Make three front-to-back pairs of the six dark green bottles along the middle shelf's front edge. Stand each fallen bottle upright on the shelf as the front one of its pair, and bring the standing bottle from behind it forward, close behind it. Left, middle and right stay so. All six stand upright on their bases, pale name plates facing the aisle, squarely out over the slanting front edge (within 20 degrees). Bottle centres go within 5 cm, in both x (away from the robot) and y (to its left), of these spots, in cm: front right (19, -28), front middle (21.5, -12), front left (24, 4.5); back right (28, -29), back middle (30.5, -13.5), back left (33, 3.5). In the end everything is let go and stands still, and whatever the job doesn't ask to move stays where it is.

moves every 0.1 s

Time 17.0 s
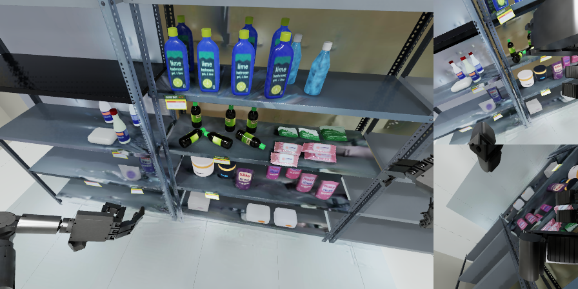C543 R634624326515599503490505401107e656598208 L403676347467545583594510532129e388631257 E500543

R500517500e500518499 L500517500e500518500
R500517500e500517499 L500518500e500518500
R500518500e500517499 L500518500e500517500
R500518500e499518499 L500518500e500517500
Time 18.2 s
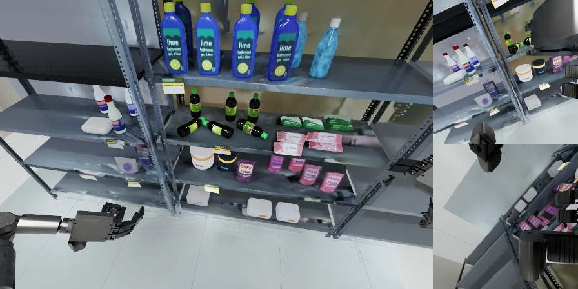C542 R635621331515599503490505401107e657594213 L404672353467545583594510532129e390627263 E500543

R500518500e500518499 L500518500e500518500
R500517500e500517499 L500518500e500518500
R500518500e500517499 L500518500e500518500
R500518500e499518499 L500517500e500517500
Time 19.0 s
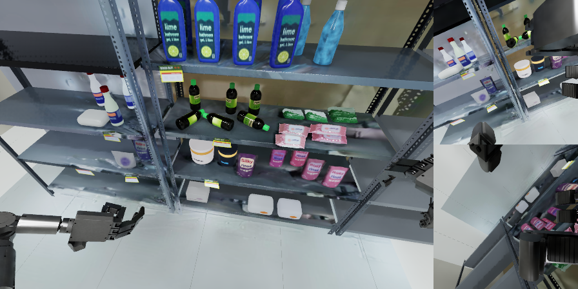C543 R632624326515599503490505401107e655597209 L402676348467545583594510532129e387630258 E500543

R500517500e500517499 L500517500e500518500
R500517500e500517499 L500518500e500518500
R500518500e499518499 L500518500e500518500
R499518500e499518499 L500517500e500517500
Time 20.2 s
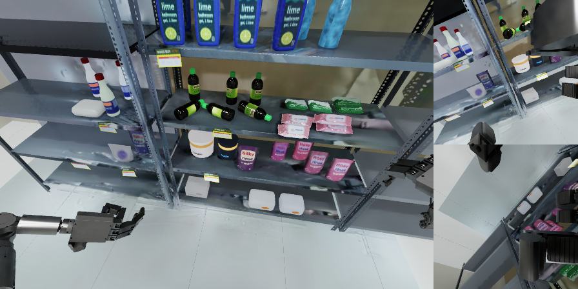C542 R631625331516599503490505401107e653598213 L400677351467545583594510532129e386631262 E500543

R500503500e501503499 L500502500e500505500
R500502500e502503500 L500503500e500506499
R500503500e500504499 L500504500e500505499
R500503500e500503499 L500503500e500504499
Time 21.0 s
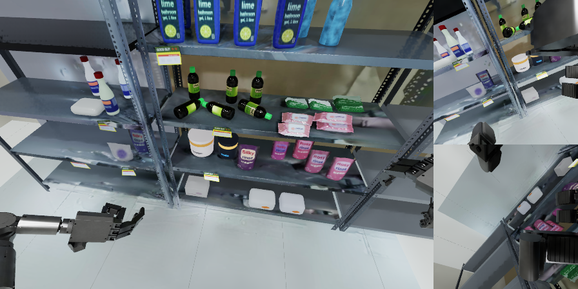C543 R631622323516599503490505401107e653596205 L400675344467545583594511532129e386629254 E500543

R500503500e501503499 L500502500e500504500
R500503500e501503500 L500503500e500505500
R500503500e501504500 L500503500e500506500
R500503500e500504500 L500503500e500505500
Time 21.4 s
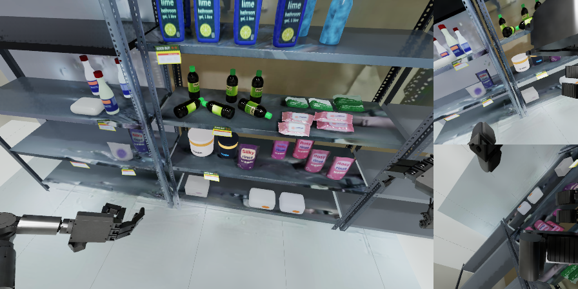C543 R631623323516599503490505401107e653596205 L400675344467545583594511532129e386629255 E500543

Re500502499 Le500503500
Re501501499 Le500503499
Re501501499 Le500503499
Re501501499 Le500503499
Re501501499 Le500503500
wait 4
B504503502
B508506505
B512508506
B515511507
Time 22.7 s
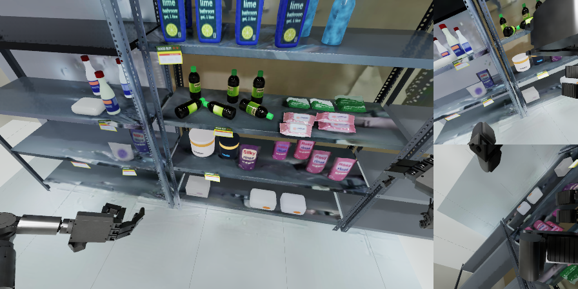C542 R632622328516599503491505401107e655596210 L401674348467545583594511532129e387628258 E500543

B516511507
B516512507
B517512507
B517512508
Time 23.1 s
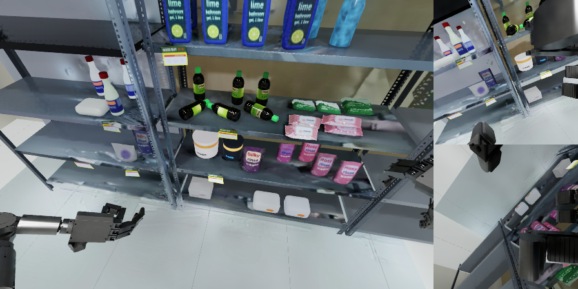C543 R631624327516599503491505401107e655597210 L401676346466545583594511532129e387630256 E500543

B517512508
B517512508
B516512508
B516512507
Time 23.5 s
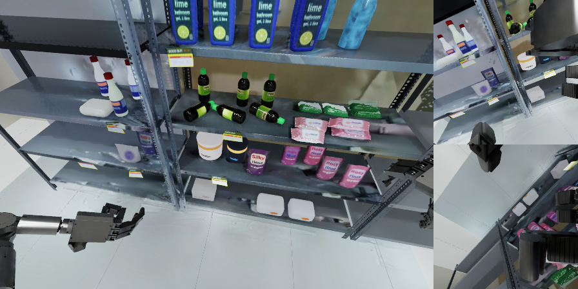C543 R631623322516599503487505401107e650596204 L401675350469545584595511529129e384629261 E500543

B516512507
B516512507
B516512507
B517512508
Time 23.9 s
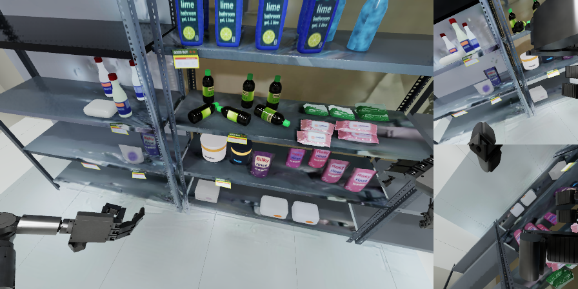C543 R633623328516599503491505401107e656596210 L402675348467545583594511532129e388629258 E500543

B517512508
B517512508
B517512507
B516512507
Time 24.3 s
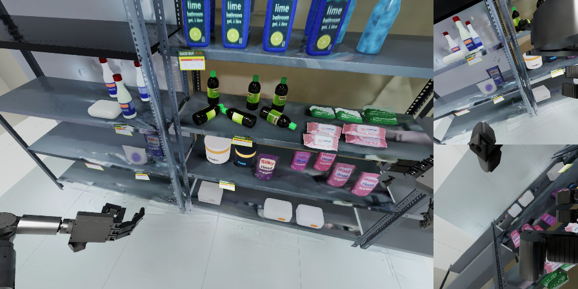C542 R632621328516599503490505401107e655595210 L401673349467545583594511532129e387627259 E500543

B516512507
B516511508
B516511508
B517511508
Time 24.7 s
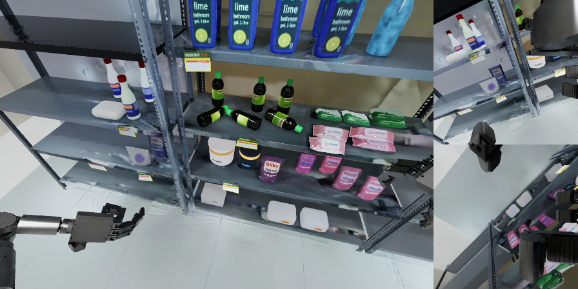C544 R633626326516599503491505401107e656599208 L403678346467545583594511532129e388632256 E500543

B517512508
B517512507
B517512507
B516512507
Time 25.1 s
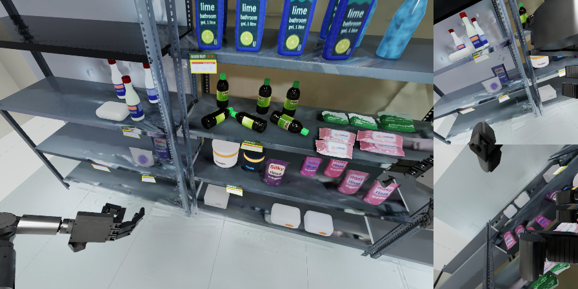C542 R636624331516599503491505401107e659597213 L405675351467545583594511532129e391629261 E500543

B516512508
B516512508
B516512508
B517512508
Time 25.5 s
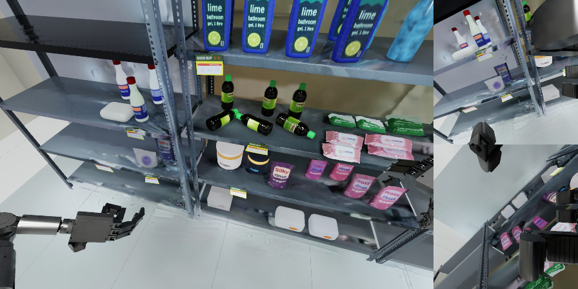C543 R632625326516599503490505401107e654599208 L401677347467545583594511532129e387631257 E500543

B517512507
B517512507
B517512507
B516512507
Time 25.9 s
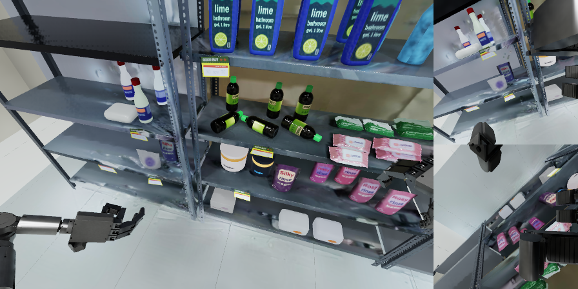C542 R631622326516599503490505401107e654595208 L401674347467545583594511532129e386628257 E500543

B516511508
B516511508
B517511508
B517512508
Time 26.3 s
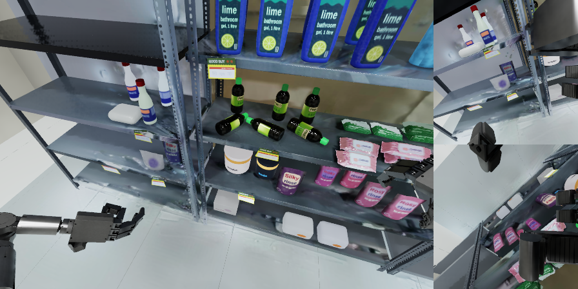C543 R626624325516599503490505401107e649597207 L396676346467545583594511532129e381630256 E500543

B517512507
B517512507
B516512507
B516512508
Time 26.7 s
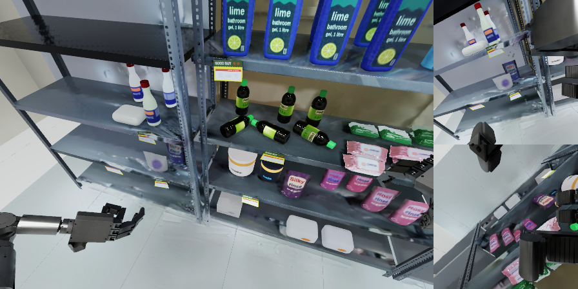C543 R633622326516599503490505401107e656595208 L403674347467545583594511532129e388628257 E500543

B516512508
B517512508
B517512508
B517511507
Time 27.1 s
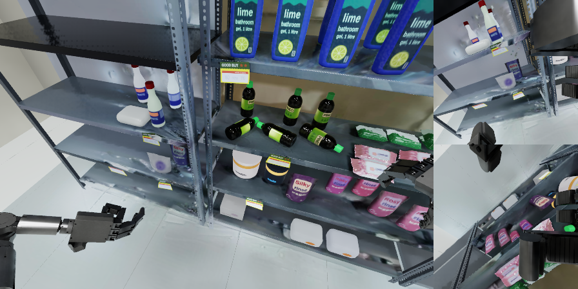C542 R632620324516599503490505401107e655593206 L401672345467545583594511532129e387626255 E500543

B517511507
B516511507
B516512507
B516512507
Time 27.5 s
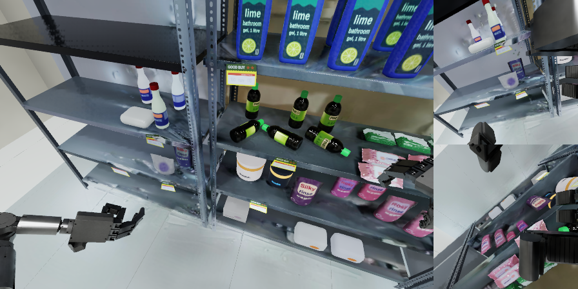C543 R631623328516599503490505401107e654597210 L401675348467545583594511532129e386629258 E500543

B517512508
B517512508
B517512508
B517512508
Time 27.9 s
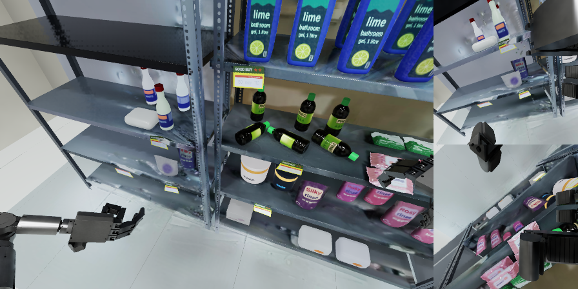C543 R637626324516599503490505401107e659599207 L406678346467545583594511531129e391632256 E500543

B517512507
B517511507
B517511507
B516511507
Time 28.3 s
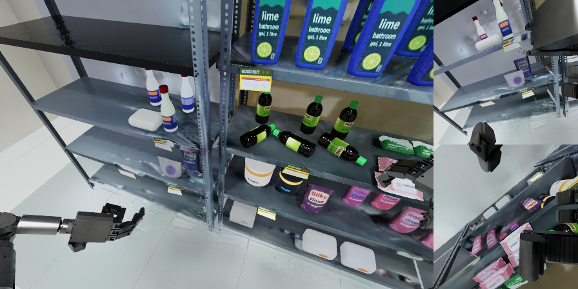C543 R628622327516599503491505400107e652595210 L397674346466545583594511533129e384628256 E500543

B516512508
B516512508
B517512508
B517512508
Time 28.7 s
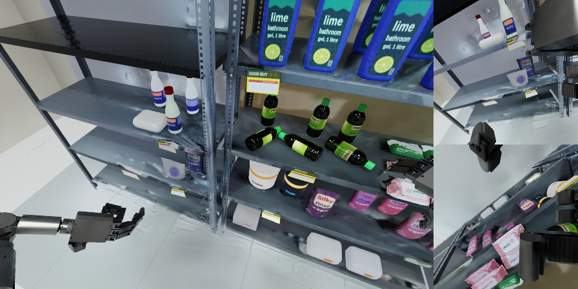C542 R635618331516599503492505400107e660591214 L404670349466545583594511533129e391624259 E500543

B517512507
B517512507
B516511507
B516511508
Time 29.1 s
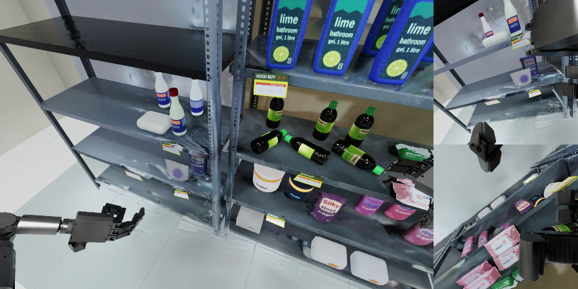C543 R634622321516599503490505401107e656595204 L403674343467545583594511531129e388628254 E500543

B516511508
B517512508
B517512508
B517512507
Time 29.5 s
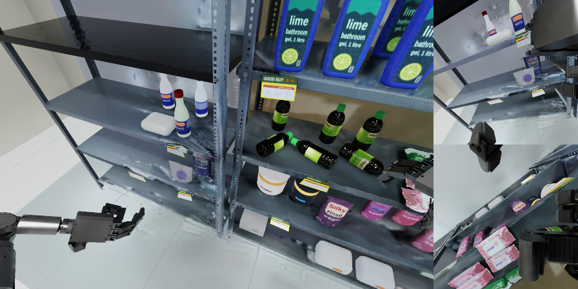C543 R632622326516599503490505401107e654595209 L402674348467545583594511531129e387628259 E500543

B517512507
B517511507
B517511507
B517511508
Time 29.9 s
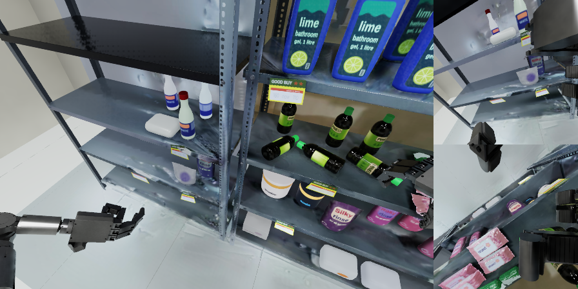C544 R633626323516599503489505401107e654599205 L402678346468545583595511531129e387632256 E500543

B517512508
B516512508
B516512508
B516512507
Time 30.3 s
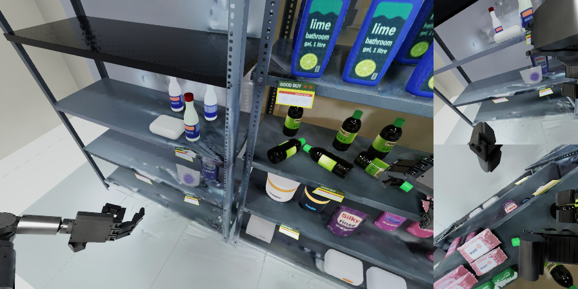C542 R633620328516599503490505401107e655593210 L402672350467545583594511532129e387626260 E500543

B517511507
B517511507
B517511508
B517512508
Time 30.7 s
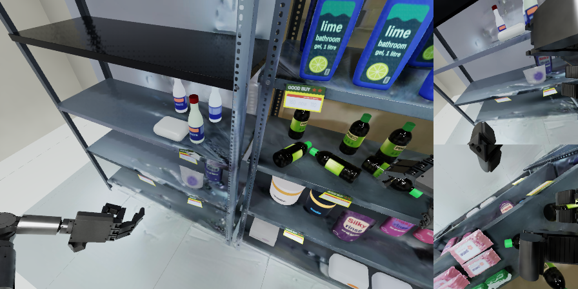C543 R635621322516599503490505401107e657594204 L405673345468545583594511531129e389627255 E500543

B517512508
B517512508
B517512507
B517511507
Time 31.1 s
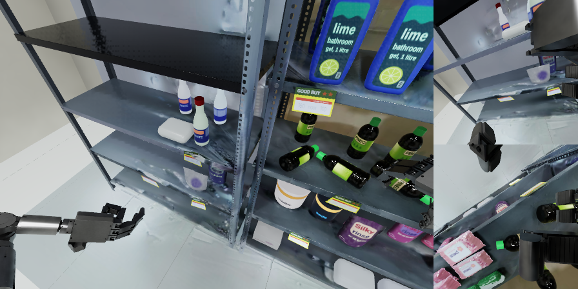C543 R632624326516599503490505401107e654597208 L401676347467545583594511532129e387630257 E500543

B517511507
B516511507
B516511508
B516512508
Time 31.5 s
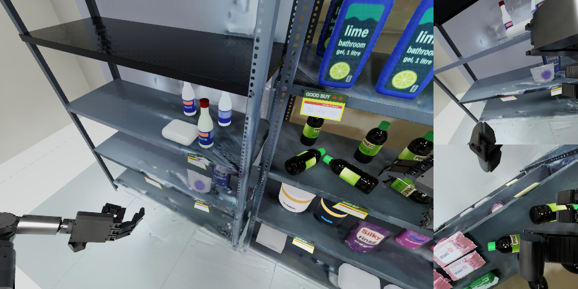C542 R626624329516599503490505401107e649597212 L396676350467545583594511532129e381630260 E500543

B517512508
B517512508
B517512507
B517511507
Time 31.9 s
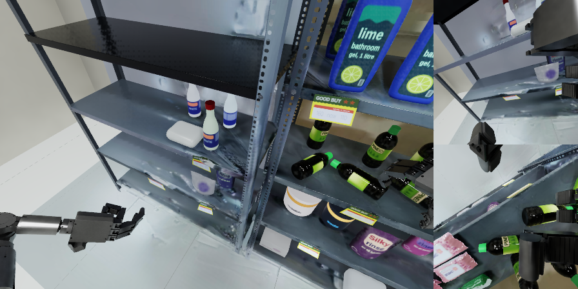C543 R632624328516599503492505400107e656597211 L401676346466545583594511533129e388630256 E500543

B517511507
B517511508
B517511508
B517512508
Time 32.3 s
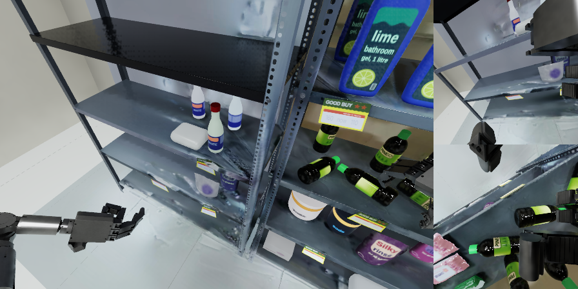C543 R632621330516599503489505401107e654595212 L402673353468545583595511531129e386627264 E500543

B517512508
B517512507
B517511507
B516511507
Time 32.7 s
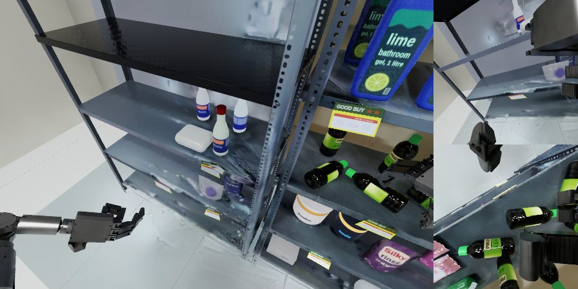C543 R632622322516599503490505401107e654595204 L401674344467545583594511531129e386628254 E500543

B516511508
B516511508
B517511508
B517512508
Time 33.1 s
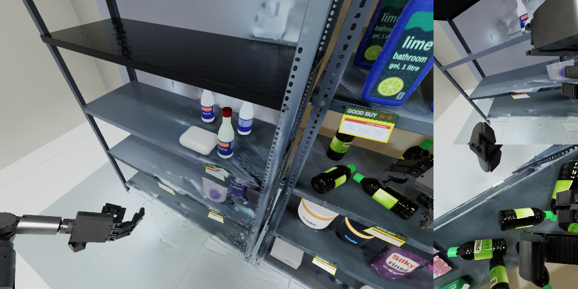C543 R636626326516599503490505401107e658599208 L405678347467545583594511532129e390632257 E500543

B517512507
B517512507
B513509505
B509505503
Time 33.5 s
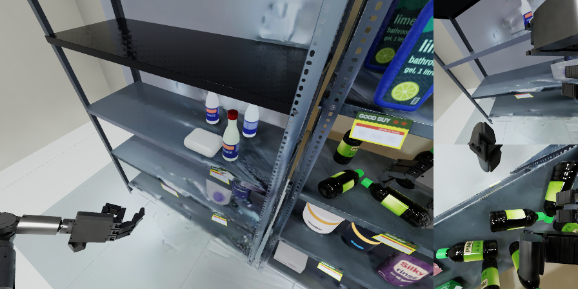C543 R634621328516599503490505401107e657594210 L403673349467545583594511532129e389627259 E500543

B505503502
hold
hold
E204474
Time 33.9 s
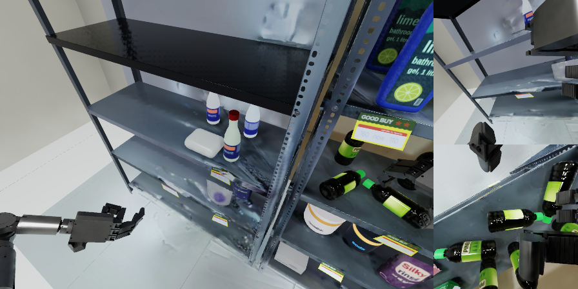C543 R631624326516599503490505401107e653597208 L401676348467545583594511531129e386630258 E494542

E204474
E251491
E321499
E393500
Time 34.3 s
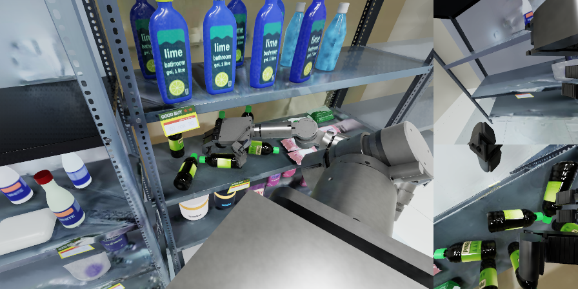C537 R512624394507599514572505431107e618597340 L353676226414545525533511594129e415630159 E447538

E465500
E495500
hold
hold
R488506502501499501500
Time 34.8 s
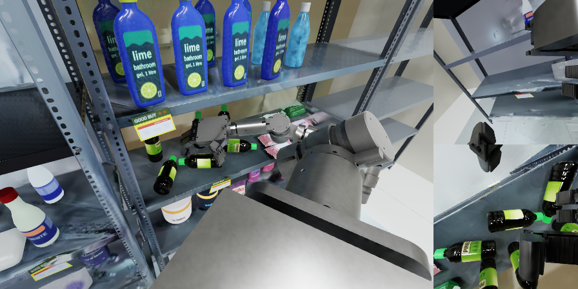C538 R489625396505599515581505441107e601599356 L355677208412545514521511597129e425631149 E441538

R477511504502497502500
R466514505502495503500
R457516505501494503500
R455516505499494503500
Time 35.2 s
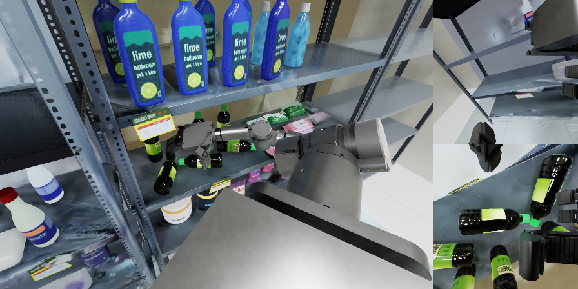C538 R476631397501598518584509447107e592604362 L355677207412545514521511597129e425631149 E441538

R455516506498493504500
R455517506494493505500
R454516504492493505500
R464513503493495504500
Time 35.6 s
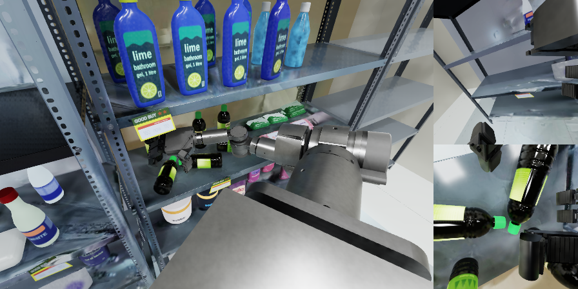C538 R455640400493599510589511456107e571614367 L355677207412545514521511597129e425631149 E441538

R475510502494497504500
R487505501497498503500
R496500500
hold
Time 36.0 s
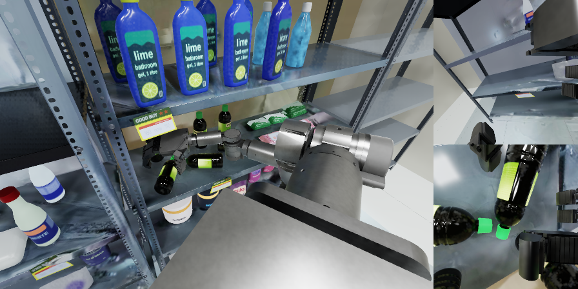C538 R451642400490599506590512458107e564616366 L355677207412545514521511597129e425631149 E441538

hold
hold
R498512500502501498500
R495524500503501496500
R497527500
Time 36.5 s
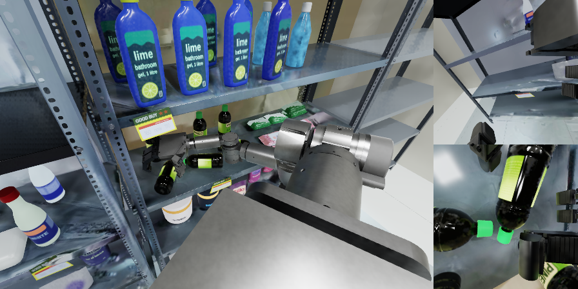C538 R450647401493599508590510457107e563617366 L355677207412545514521511597129e425631149 E441538

R500526500
R499519499
R499513500
R500507500500500501460
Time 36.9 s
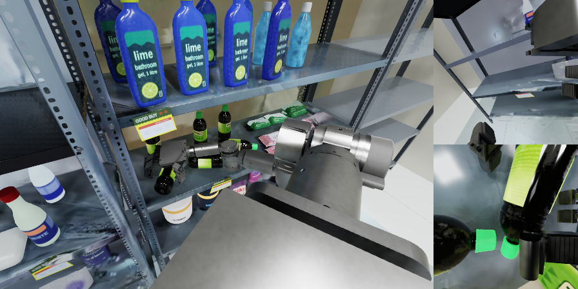C538 R449656400494599509590509458107e560620362 L355677207412545514521511597129e425631149 E441538

R500502499500500501460
R500500500500500500460
R500500500500500500460
R500501500500500500460
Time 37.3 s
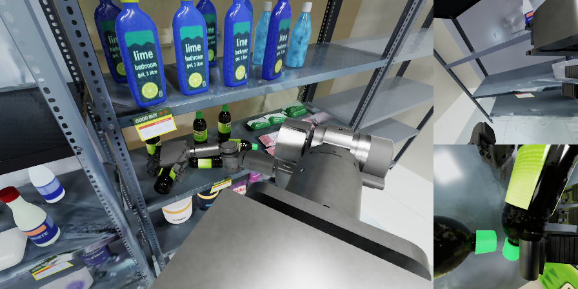C538 R449656400493599509590510457060e560620362 L355677207412545514521511597129e425631149 E441538

R500501500500500500460
R500500500500500500460
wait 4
R500491500
R500482499501500500490
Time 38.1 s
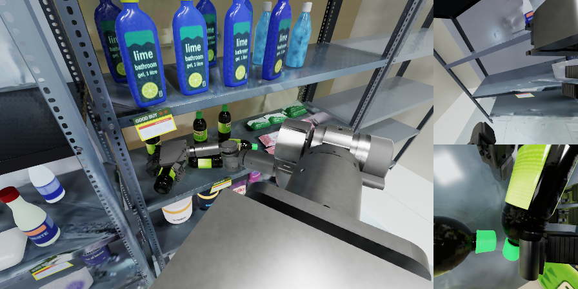C538 R449656400493599508590510457060e560620362 L355677207412545514521511597129e425631149 E441538

R505480498511500500490
R510481495520500499490
R511485494523501499490
R512491496525501499490
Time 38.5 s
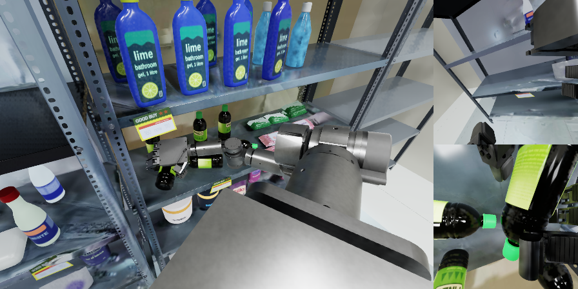C538 R453646399494593537590521462059e569619360 L355677207412545514521511597129e425631149 E441538

R511492496525500499490
R510492497524500499490
R508491499524501499490
R507492499524501498490e513499494
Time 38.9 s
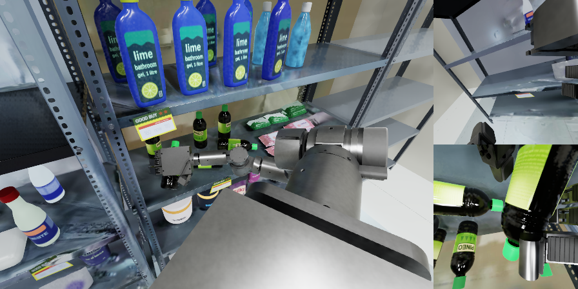C538 R457642397495573569590532472059e576621354 L355677207412545514521511597129e425631149 E441538

R506493499525501497490e513496499
R506492499525502497490
R506493499524503497490
R506493499525503497490
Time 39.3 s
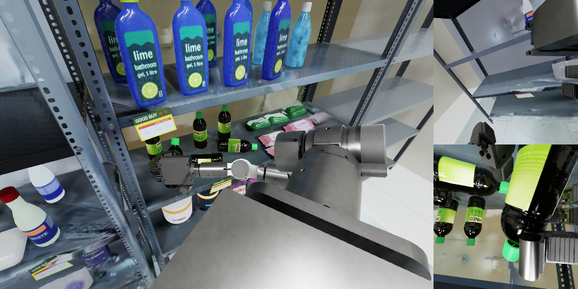C538 R459639397500543590591537482059e579622349 L355677207412545514521511597129e425631149 E441538

R506495498524504496490
R506495498524505496490
R505496497524506496490
R505497496523507496490
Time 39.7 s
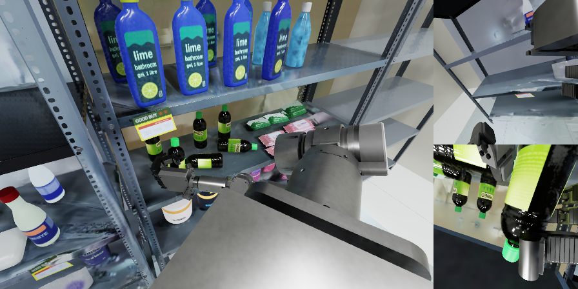C538 R462637396508511599592537489059e577628334 L355677207412545514521511597129e425631149 E441538

R505498497518506497490
R504499497513504497490
R502499499506502498490
hold
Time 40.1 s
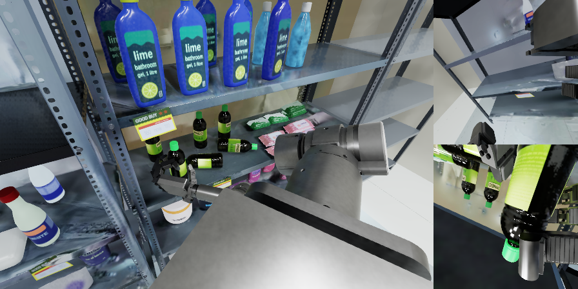C538 R463637395514492599593535490060e574630326 L355677207412545514521511597129e425631149 E441538

hold
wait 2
R500506500
R500514500499500501490
R500513500
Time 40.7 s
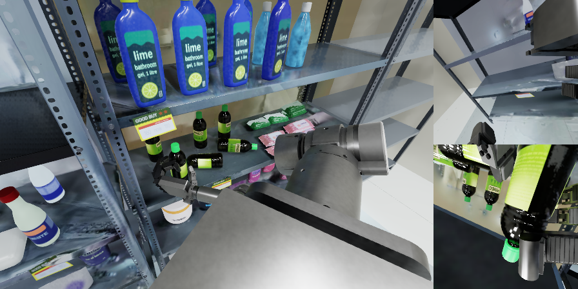C538 R463640395514492599593535489059e575630328 L355677207412545514521511597129e425631149 E441538

R499509500
R500506500
R500504500
R500502500
